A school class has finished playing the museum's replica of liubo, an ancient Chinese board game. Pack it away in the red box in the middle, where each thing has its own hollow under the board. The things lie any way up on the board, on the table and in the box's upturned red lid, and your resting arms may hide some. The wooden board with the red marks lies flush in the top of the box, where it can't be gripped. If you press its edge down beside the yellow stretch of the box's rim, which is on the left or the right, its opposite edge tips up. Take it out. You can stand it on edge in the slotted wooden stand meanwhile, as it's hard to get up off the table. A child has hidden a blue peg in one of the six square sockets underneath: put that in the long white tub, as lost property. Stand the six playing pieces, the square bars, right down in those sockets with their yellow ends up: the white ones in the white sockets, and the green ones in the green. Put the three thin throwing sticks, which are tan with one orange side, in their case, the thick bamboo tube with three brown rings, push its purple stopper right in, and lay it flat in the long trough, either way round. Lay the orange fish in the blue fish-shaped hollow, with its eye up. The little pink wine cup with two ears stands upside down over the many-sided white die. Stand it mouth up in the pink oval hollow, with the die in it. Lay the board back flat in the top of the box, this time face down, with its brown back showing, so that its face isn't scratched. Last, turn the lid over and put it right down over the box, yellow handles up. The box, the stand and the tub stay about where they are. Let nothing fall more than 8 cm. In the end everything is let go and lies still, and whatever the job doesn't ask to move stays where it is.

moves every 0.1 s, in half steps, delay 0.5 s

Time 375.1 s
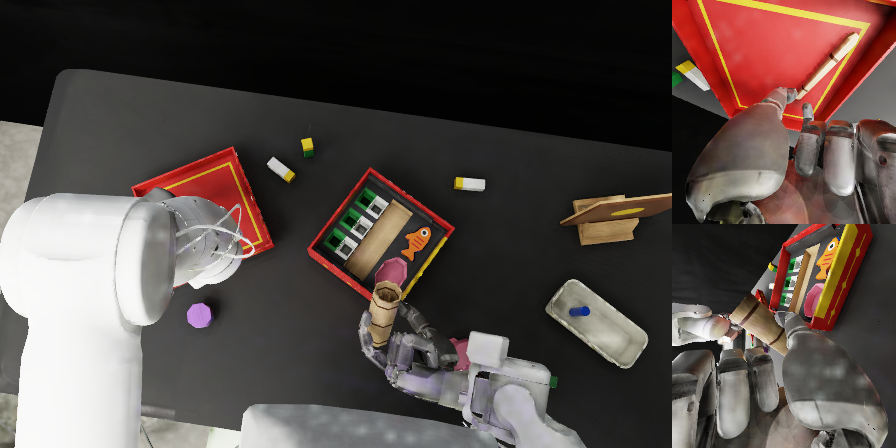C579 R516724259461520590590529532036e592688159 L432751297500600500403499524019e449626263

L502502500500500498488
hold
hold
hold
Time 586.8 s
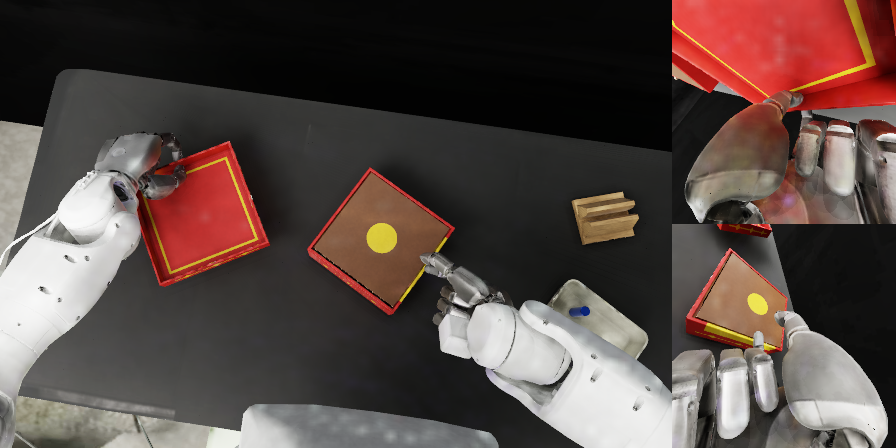C579 R532728275425537555474407527034e611660198 L433745320535592515462500592003e391674220

L723430428489508411500e542568458
L713386419486504395500e551574441
L667350423487498391500e554572424
L603336438490490396500e555562416
L541348454493486410500e551546416
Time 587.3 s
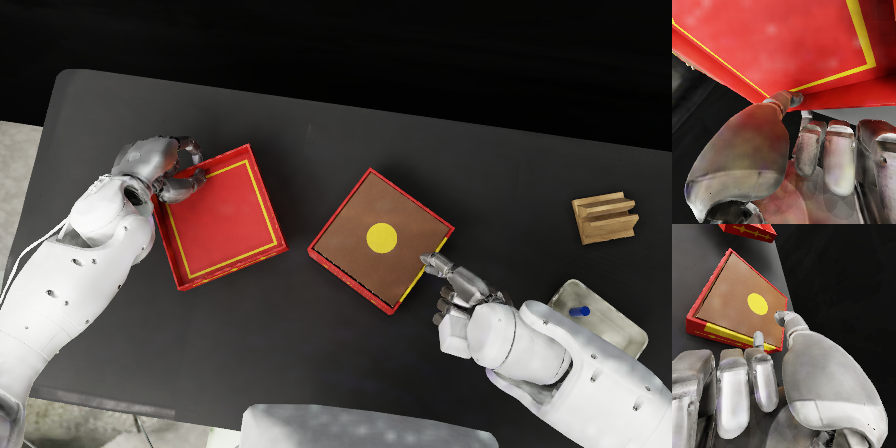C579 R532728275425537555474407527034e611660198 L448743317553584512464509593003e393678217

L501380471495486432500e541532430
L489430484497490460500e525516455
L495474493499496484500e509506482
L500496498
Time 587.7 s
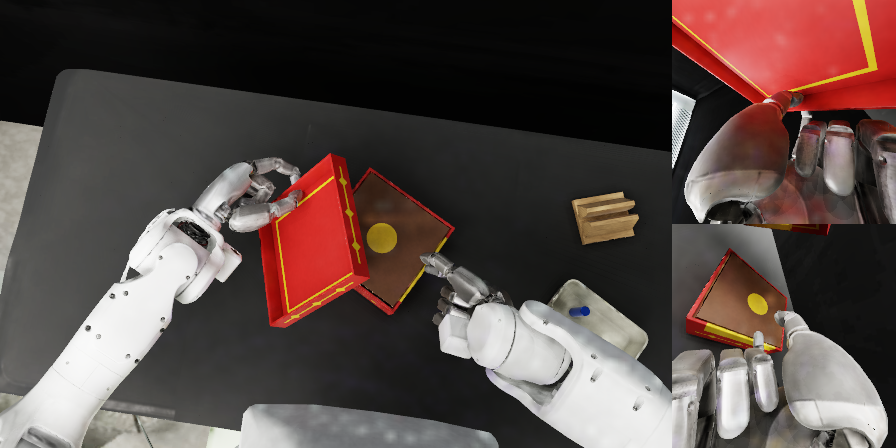C579 R532728275425537555474407527034e611660198 L487716302597525507484537591003e403691205

hold
hold
hold
R499496504504498499500e500500500
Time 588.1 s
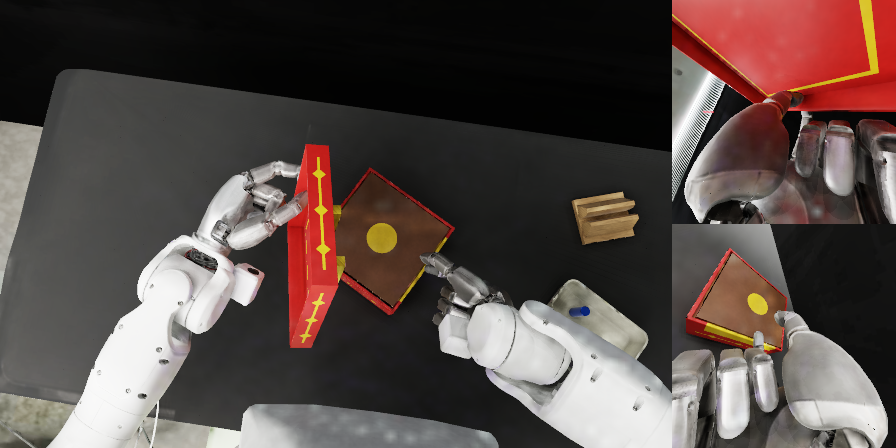C579 R532728275425537555474407527034e611660198 L489695296597483515494545589002e410698193

R495488517516494499500e498504498
R487474533534490498500e498508498
R478458538548486496500e495514497
R466444538558480496500e493518495
R457428532567476499500e491520495
R448416519571474500500e491520495
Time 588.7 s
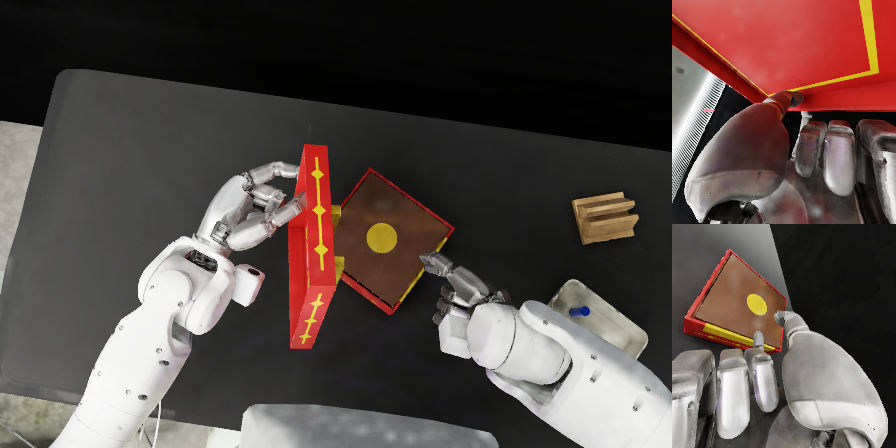C579 R532727276424535555474406523034e611660198 L489694296597482515494545589002e410698192

R441410500574472504500e491522493
R439408478572470506500e490522491
R440412457568470507500e490520491
R446422446563470510500e490520491
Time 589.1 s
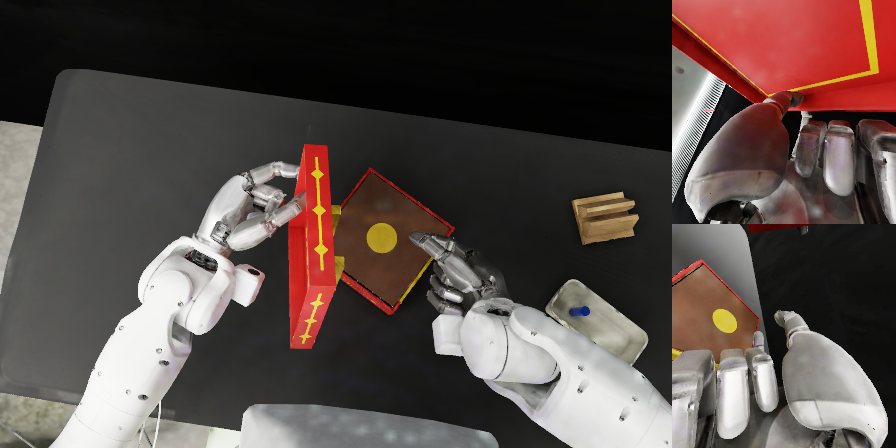C579 R526716284418515555471406482034e610663197 L489694296597482515494545589002e410698192

R453434439552472509500e491518493
R464450441542476509500e493514493
R474464452532482507500e495512495
R487482472517490503500e497506496
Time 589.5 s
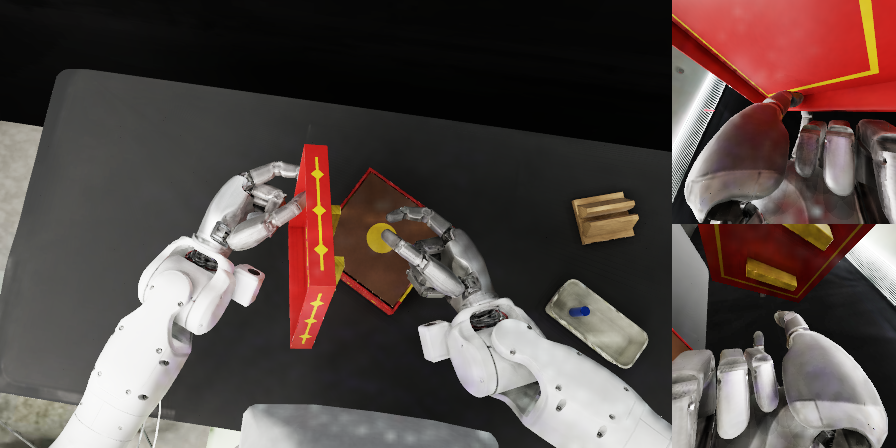C579 R514696283408487536483430431034e608667195 L489694296597482515494545589002e410698192

R496494489506496501500e500502498
hold
hold
hold
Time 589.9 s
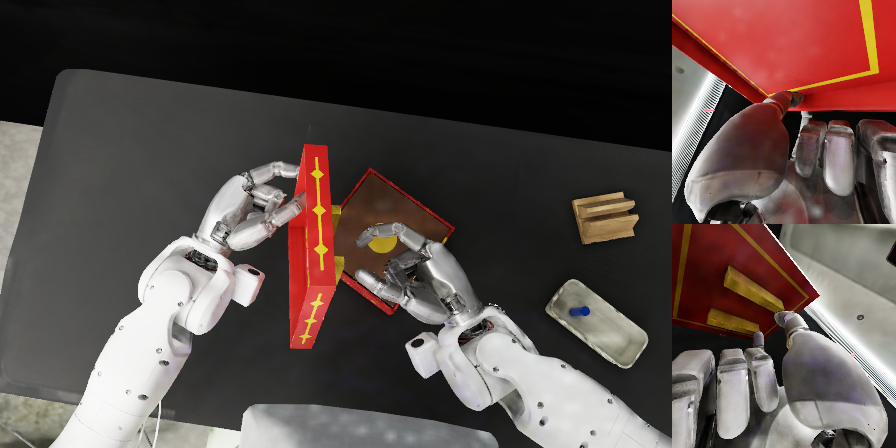C579 R504682269405471508504462408034e607671194 L489694296597482515494545589002e410698192

hold
R494498501500500500496
R488496502
R486494502
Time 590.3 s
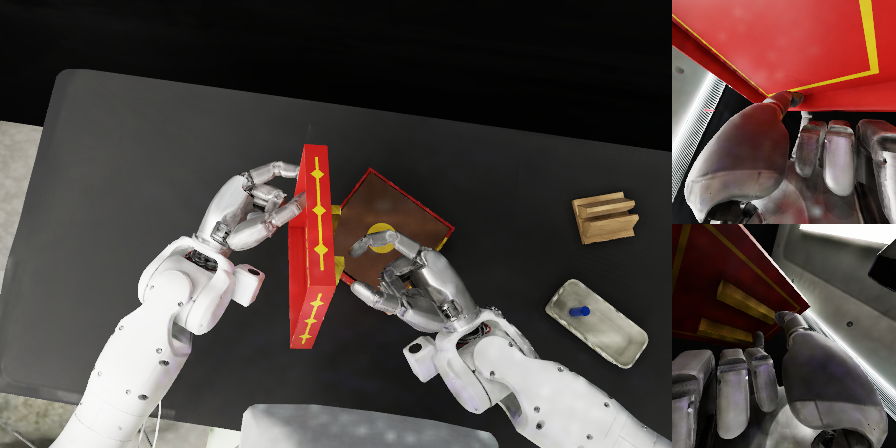C579 R504681268405471505506465407034e606671194 L489694296597482515494545589002e410698192

R488496500e490518490
R490496500e489522486
R490500500
R490498502
R492498501
R496498501
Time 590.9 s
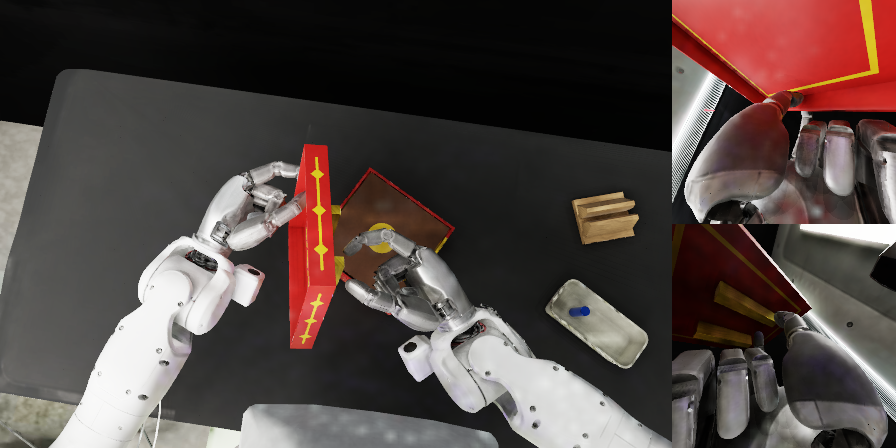C579 R502681268405471505506465406032e606672194 L489694296597482515494545589002e410698192

R496498499e492514489
R494498499e490518488
R492500499
R492500501
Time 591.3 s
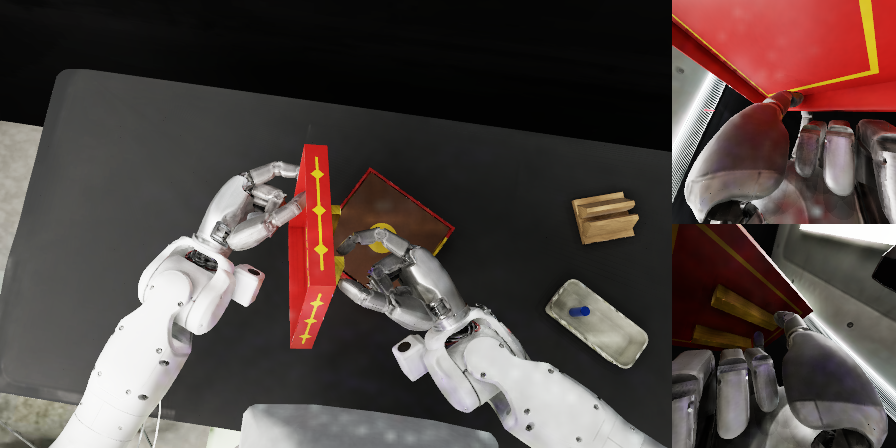C579 R500680268405470505506465407032e604675193 L489694296597482515494545589002e410698192

R494500501
R494498501
R492498501
R492498499e490514491
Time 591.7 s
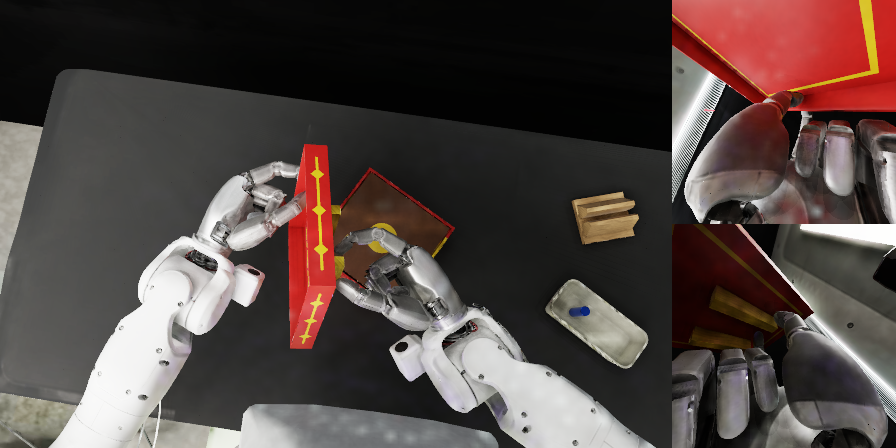C579 R499680268405471505506465407032e603677192 L489694296597482515494545589002e410698192

R494498499e490514490
R494500499
R496500501500500500469
R498500500500500500469
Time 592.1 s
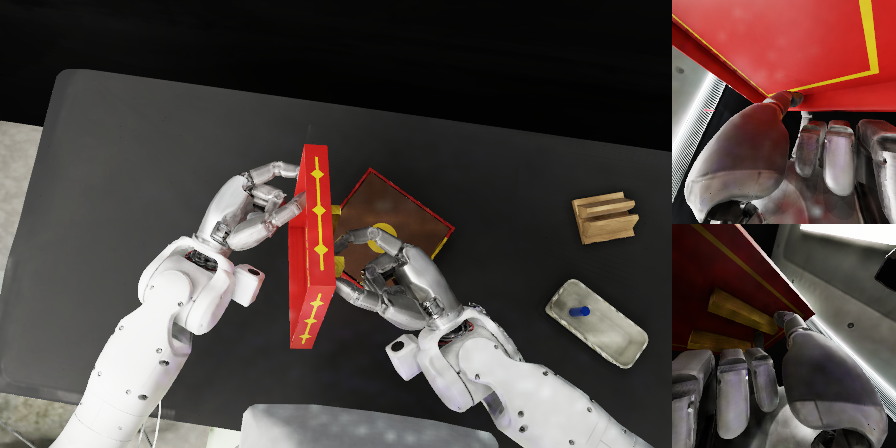C579 R498679269405470505506465407032e602678192 L489694296597482515494545589002e410698192

R500500500500500500490
R500500500500500500490
R500500500500500500490
hold
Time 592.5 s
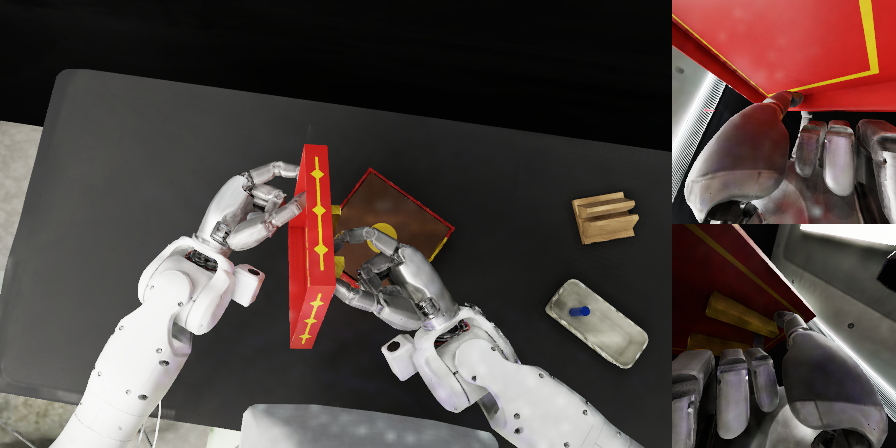C579 R497679269405471505506465407022e601679191 L489694296597482515494545589002e410698192

hold
hold
hold
L500500500500500500517
L500500500500500500517
L500500500500500500512
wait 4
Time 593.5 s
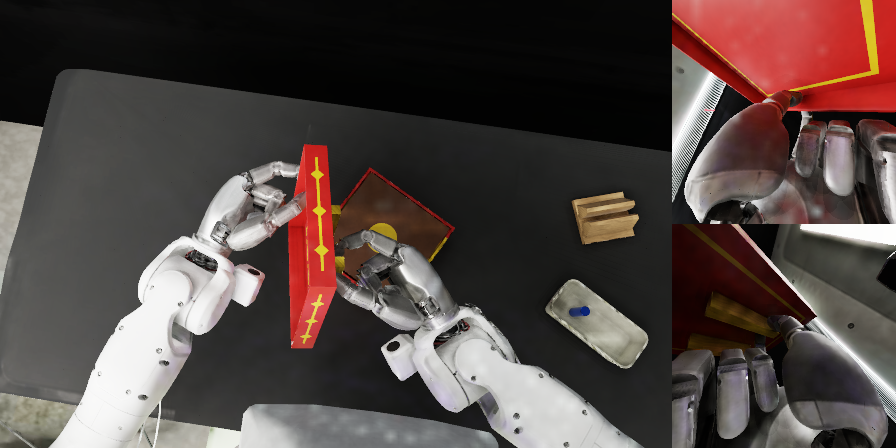C579 R497679269405471505506465407012e601679191 L489694296597482515494545589009e410698192

L494500501
L488502500
L487502498
L489502498
L489502498
L489502498
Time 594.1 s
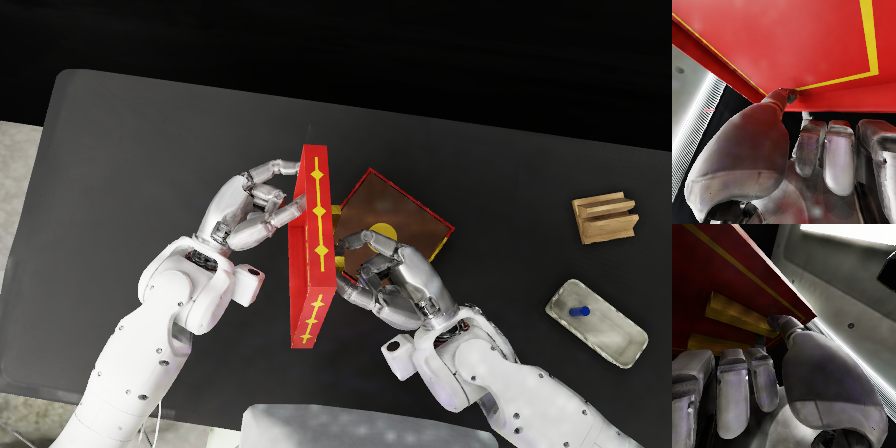C579 R497679269405471505506465407012e601679191 L489694296597482515494545589015e410698192

L492502499
L492502499
L492500499
L494500499
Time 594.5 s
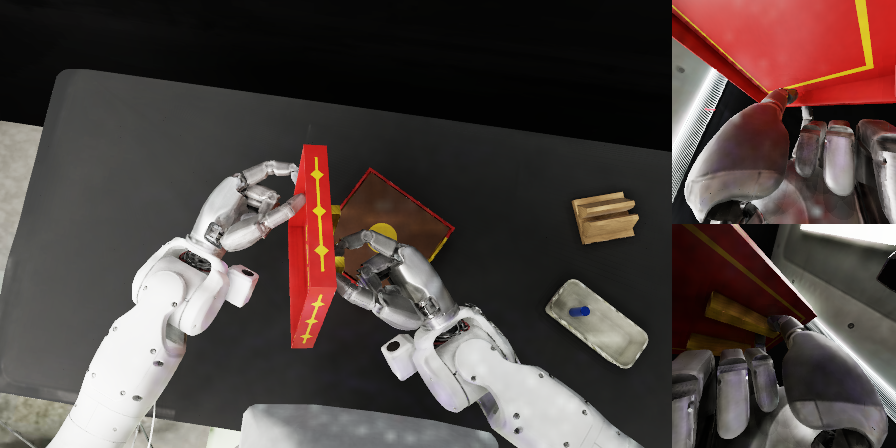C579 R497679269405471505506465407012e601679191 L486695296597482515494545589015e409697192

L494500499
L494502499
L494502499
L494500499
